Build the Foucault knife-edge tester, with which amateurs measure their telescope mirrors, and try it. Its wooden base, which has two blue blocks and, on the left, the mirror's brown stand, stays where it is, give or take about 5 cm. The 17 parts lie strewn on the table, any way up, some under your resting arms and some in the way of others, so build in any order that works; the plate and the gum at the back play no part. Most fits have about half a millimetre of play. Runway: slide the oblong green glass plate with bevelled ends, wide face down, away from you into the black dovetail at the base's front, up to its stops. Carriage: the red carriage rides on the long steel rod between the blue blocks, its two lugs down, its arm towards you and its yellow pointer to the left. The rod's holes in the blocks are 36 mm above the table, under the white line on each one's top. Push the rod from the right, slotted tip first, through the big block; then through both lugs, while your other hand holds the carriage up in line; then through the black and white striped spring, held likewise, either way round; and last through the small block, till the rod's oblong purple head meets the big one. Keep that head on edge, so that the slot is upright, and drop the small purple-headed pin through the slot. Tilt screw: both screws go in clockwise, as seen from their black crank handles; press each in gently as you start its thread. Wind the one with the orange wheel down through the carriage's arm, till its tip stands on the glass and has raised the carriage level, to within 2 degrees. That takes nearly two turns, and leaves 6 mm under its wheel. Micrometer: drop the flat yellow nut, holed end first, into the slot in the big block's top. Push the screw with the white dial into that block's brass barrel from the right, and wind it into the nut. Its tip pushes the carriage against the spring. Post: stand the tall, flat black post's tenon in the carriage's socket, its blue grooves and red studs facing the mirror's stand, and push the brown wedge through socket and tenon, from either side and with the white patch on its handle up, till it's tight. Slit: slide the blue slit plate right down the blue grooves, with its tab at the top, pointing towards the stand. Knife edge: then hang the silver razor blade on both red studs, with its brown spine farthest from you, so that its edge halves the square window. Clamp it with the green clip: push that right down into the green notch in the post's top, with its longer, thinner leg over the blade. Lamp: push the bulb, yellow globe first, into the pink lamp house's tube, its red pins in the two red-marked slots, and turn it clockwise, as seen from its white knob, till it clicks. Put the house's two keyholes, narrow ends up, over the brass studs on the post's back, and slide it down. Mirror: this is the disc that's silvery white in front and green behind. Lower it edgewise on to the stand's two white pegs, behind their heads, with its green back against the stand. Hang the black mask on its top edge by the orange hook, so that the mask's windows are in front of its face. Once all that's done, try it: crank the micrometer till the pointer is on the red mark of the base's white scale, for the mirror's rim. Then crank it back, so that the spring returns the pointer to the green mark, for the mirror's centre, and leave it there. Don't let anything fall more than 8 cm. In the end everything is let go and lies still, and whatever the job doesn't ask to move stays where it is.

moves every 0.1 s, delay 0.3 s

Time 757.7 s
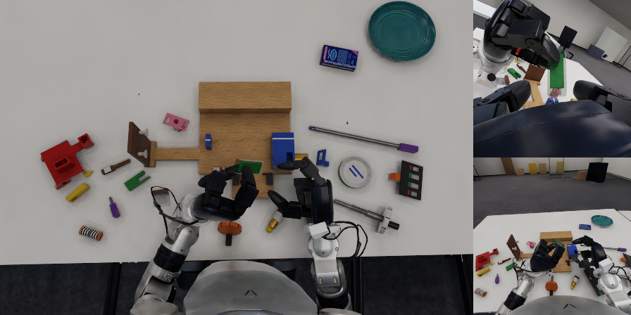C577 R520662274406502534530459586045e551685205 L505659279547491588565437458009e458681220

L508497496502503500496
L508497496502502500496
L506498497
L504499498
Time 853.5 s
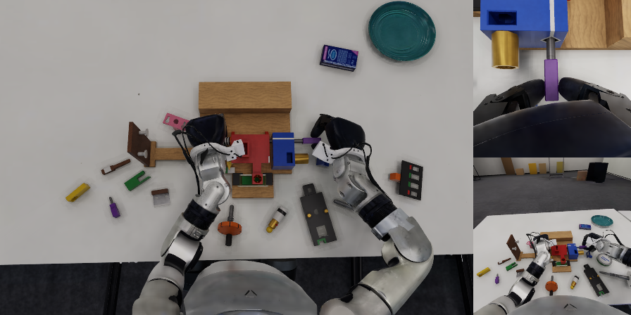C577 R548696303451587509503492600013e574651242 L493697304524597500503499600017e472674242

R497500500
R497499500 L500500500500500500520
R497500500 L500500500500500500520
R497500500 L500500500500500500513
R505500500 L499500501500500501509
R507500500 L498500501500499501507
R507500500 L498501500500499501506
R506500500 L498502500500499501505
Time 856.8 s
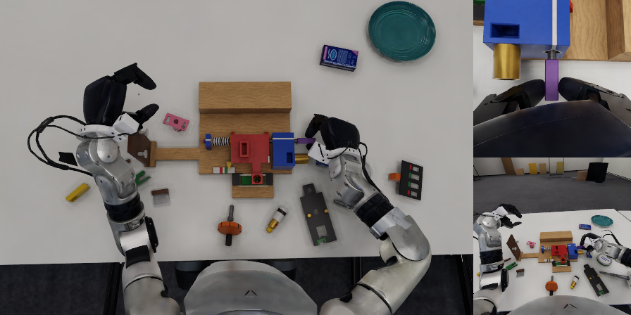C577 R545696303449586508500491600013e573651242 L460645313568564536493457590027e451663248

R506500500 L476440466530504491500
R506500500 L480442460530505494500
R506500500 L486453460526506496500
R506500500 L491462462522506498500
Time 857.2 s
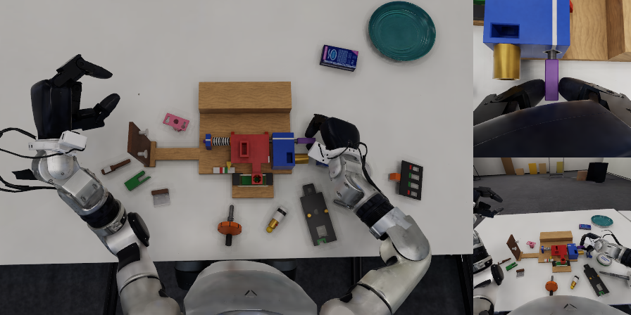C577 R545696303449586508500491600013e573651242 L449624307576538552485432572027e448660249

R506500500 L497478476514505499500
R506500500 L501488487507503500500
R506500500 L503494495503503501500
R506500500 L504495497502503501500
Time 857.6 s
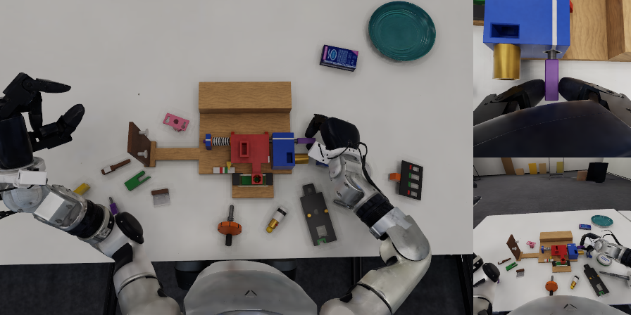C577 R545696303449586508500491600013e573651242 L442610296580518558482416551027e446658248

R506500500 L503496497502503501500
R506500500 L503496498
R506500500 L502498498
R506500500 L502499499
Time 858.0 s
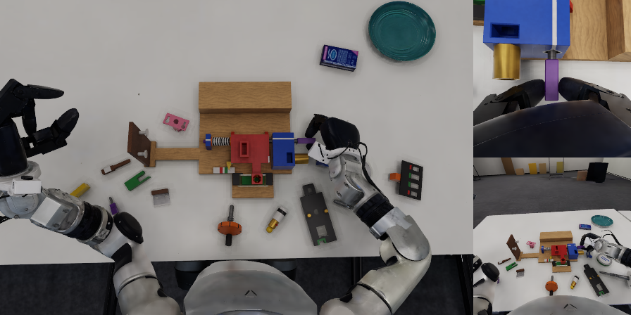C577 R545696303449586508500491600013e573651242 L442608294580515558482414547027e445658248

R506500500
R506500500
R506500500
R503501500
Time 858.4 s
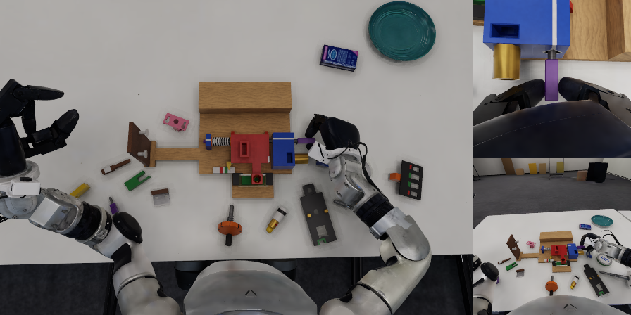C577 R545696303449586508500491600013e573651242 L442608293581515557483413547027e445658248

R500500500
hold
R498501500
R494500500
R495500500
R496501500
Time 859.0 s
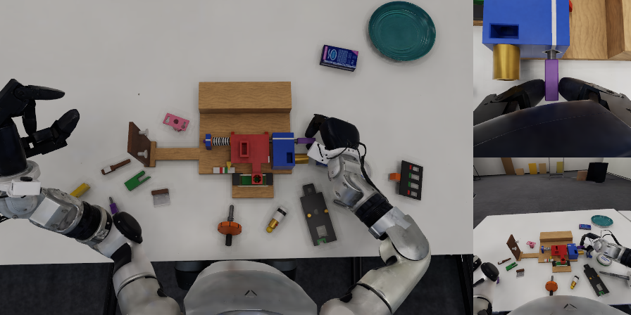C577 R545696303450586508501491600013e573651243 L442608293581515557484413547027e445658248

R494500500
R496500500
R495500500
R492500500
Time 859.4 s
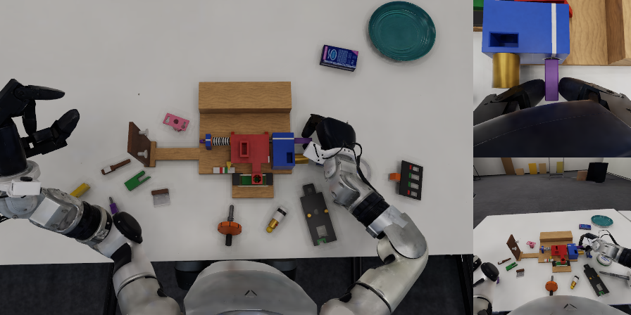C577 R542696303450586508501491600013e572652243 L442608293581515557484413547027e445658248

R493500500
R491500500
R488500500
R488500499
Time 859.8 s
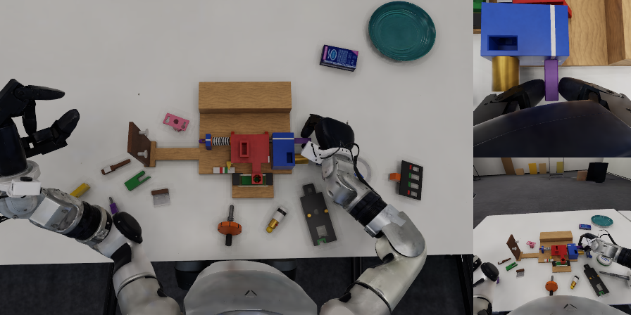C577 R542696303451587509503492600013e572652244 L442608293581515557484413547027e445658248

R500500500500500500491
hold
R498500500
R497500500
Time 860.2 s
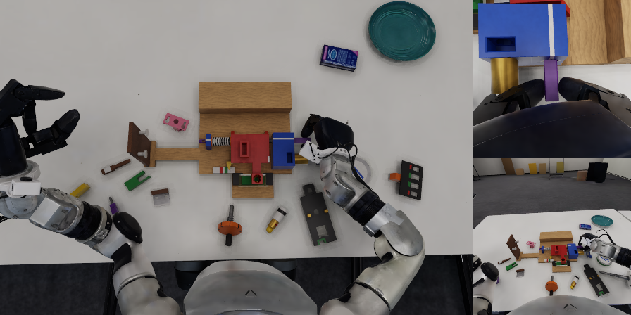C577 R542696303453588509505492600013e571652244 L442608293581515557484413547027e445658248

R497500500
R497500500500499500519
R497500500500499500519
R497500500500499500514
R501502499500501499509
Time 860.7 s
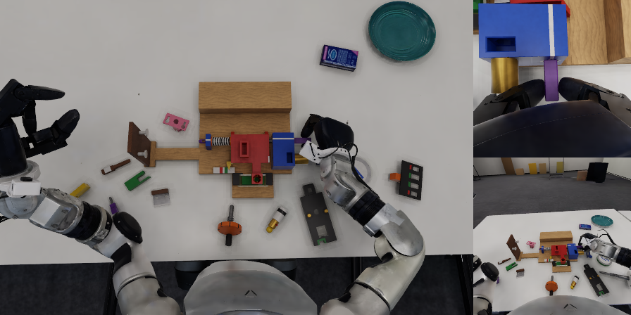C577 R542696303452588509505492600013e571652244 L442608293581515557484413547027e445658248

R503503499499501499507
R503503499499501499507
R503503499499501499506
R502502499499501499506
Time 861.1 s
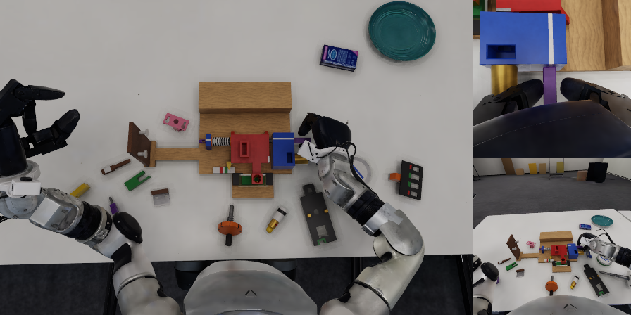C577 R540695304451587509503491600018e571652245 L442608293581515557484413547027e445658248

R502502499499501499506
R502502499499501499506
R502502499499501500506
R502502499499501500506
R502502499500500500506
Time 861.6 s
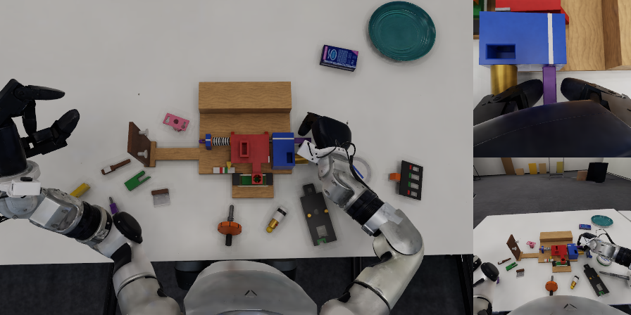C577 R540695304452587509503491600018e571652245 L442608293581515557484413547027e445658248

R502502499499500500506
R502502499499500500506
R506491499499501500506 L514515506496500511540
R510480499500501500506 L528530511493500523540
R504464504504499507506 L540545512491503532533
R495450512510497514505 L544551510490505534522
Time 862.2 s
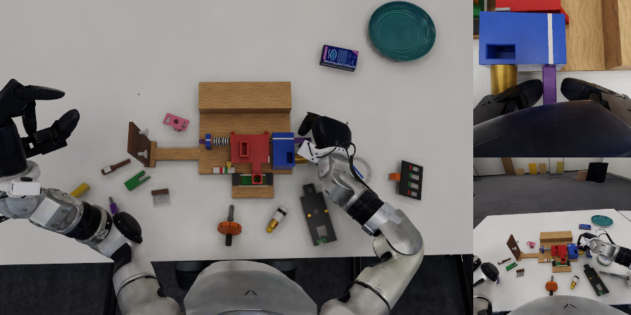C577 R541695304451587509503492600019e571651245 L443608293581516556485413547031e445658248

R488434518517496523505 L544554505491508533515
R486424520522496528505 L542555501492510531511
R494417518526496529505 L540556494493513529508
R503416513528497528505 L538557490493514527506
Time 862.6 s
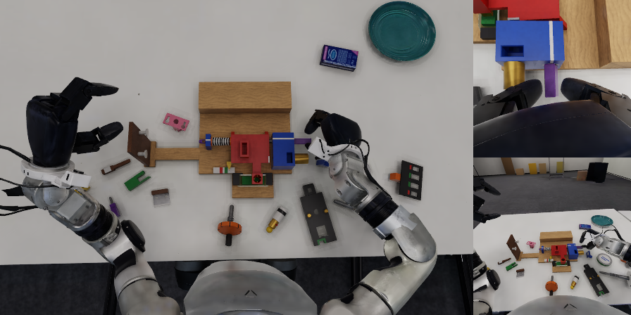C577 R542686304444582509504492600020e574648242 L457624296572550549518419556060e446663244

R517417506529499524505 L536556484494516525505
R524417501530500522500e512499481 L534555480494517523505
R532420493530501518500e512498478 L532553474494519521505
R537422488530503515500 L531552470494520519505
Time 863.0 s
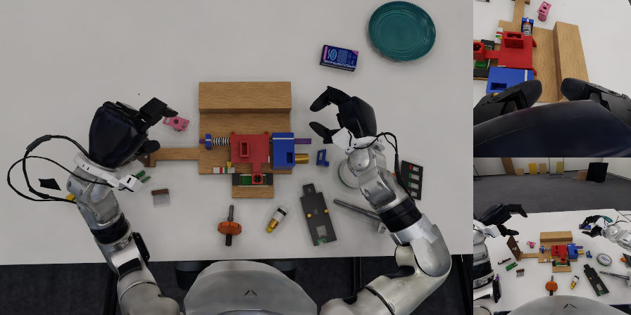C577 R542663308421557525507468595020e578645238 L471645293556577532554437556064e447668239

R543424481531505511500 L529550465494521517505
R544430475530505509500 L528548461495522515500
R545436469529506506500 L526544456495523513500
R545440464529507504500 L524541453495524511500
